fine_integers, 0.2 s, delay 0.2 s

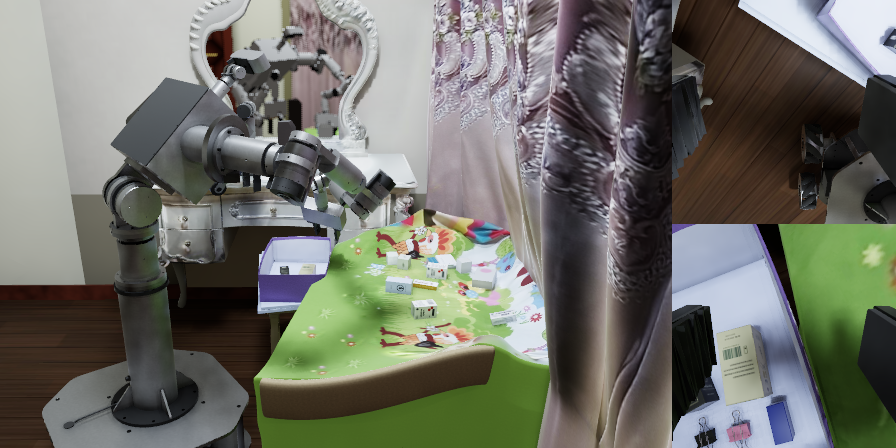R 454 89 108, 42 43 -80, 55 -82 -15, 66. L 351 451 212, -1 0 -100, 3 -100 0, 72. Camera -655 -1512 852, 55 76 -34, 81 -58 0
45394,8897,10805,-26143,-7208,-7844,6574,35076,45095,21230,-31409,-434,206,7199

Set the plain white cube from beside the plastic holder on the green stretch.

67447,-6820,10475,-26644,-3539,-11195,6588,35144,44789,21230,-31404,-397,202,7199
